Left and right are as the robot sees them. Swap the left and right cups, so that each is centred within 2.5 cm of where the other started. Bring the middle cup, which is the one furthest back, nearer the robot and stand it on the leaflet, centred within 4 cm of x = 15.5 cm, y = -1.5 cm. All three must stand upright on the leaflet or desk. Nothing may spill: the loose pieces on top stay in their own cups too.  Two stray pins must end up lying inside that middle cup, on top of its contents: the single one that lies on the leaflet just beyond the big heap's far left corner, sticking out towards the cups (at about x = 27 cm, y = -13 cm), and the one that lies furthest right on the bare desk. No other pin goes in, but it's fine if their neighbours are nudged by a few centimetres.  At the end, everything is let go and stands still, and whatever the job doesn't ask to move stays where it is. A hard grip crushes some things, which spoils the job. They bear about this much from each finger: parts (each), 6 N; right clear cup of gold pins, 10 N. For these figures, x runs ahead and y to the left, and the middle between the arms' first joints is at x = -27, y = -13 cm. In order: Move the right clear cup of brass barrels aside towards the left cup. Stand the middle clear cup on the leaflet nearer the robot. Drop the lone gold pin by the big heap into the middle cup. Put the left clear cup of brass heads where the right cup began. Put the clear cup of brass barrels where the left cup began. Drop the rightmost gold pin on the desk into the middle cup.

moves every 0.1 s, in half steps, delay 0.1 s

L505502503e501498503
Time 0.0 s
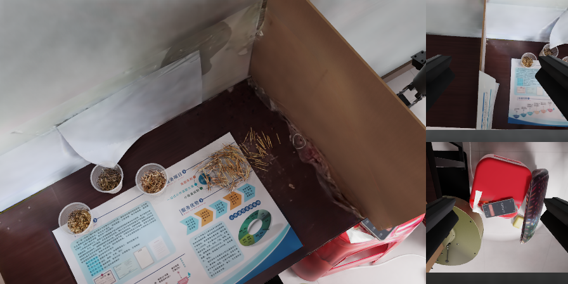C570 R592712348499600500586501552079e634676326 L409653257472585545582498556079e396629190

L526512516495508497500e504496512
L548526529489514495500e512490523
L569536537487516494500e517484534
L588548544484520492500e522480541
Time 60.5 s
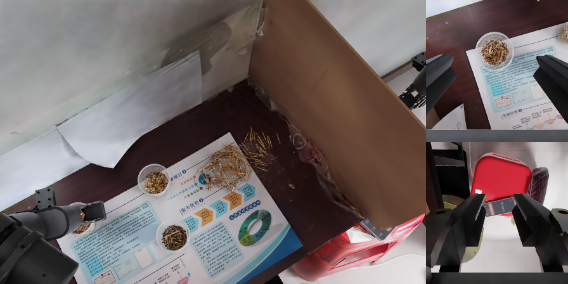C570 R592712347500600499586501551028e639671329 L429709289493597525597501526076e413599207

R493492508501502503500e496496502
R479474527503512507500e481488507
R459452552503524514500e464478513
R441426570503532523500e448466520
R430402581501540529500e435452522
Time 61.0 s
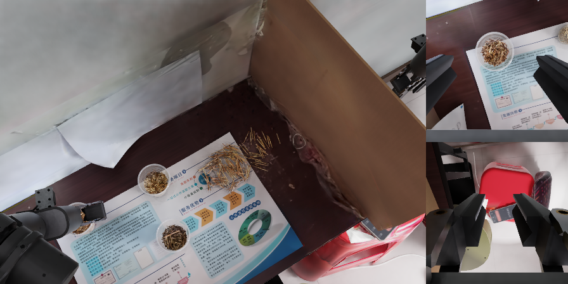C570 R584703357490599502592509537028e633666331 L429709289493597525597501526076e413599207

R420382582496546533500e421436522
R417370571490546536500e415422521
R416362554482544538500e412408514
R412356533474538538500e411392507
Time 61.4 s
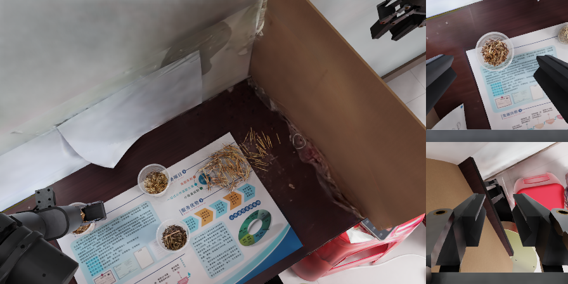C570 R567676373465594502594535501028e616650335 L429709289493597525597501526076e413599207

R406356501469526535500e414382495
R399356469462516531500e418370485
R397360438461506526500e426366471
R400366407464494518500e435368461
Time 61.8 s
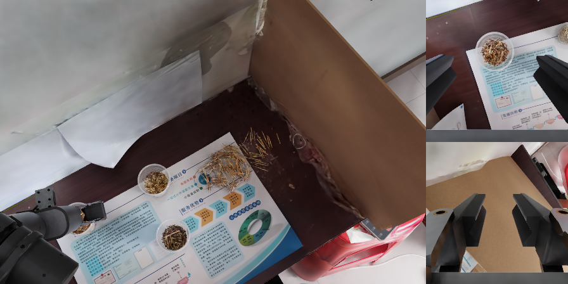C570 R546645368444581485582552475028e599625332 L429709289493597525597501526076e413599207

R410380382466484510500e447376452
R424394367475478503500e457386444
R436402356480472497500e465394439
R453422362486472492500e478406440
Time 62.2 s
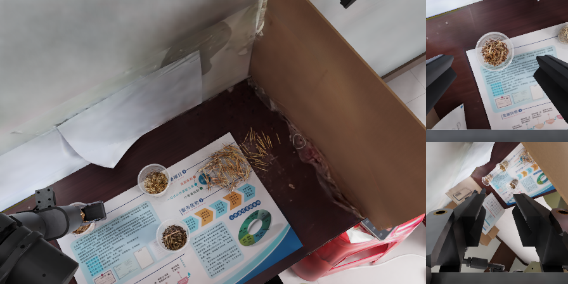C570 R529622340446574460584549477028e589601321 L429709289493597525597501526076e413599207

R468438371494472491500e480424444
R481454393498476492500e485444451
R489470421500482493500e491460464
R496484453500490496500e495478478
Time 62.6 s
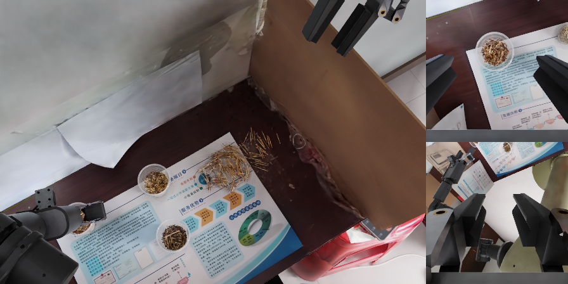C570 R525612317458575449590543490028e586588312 L429709289493597525597501526076e413599207

R499494483e496494491
hold
hold
hold
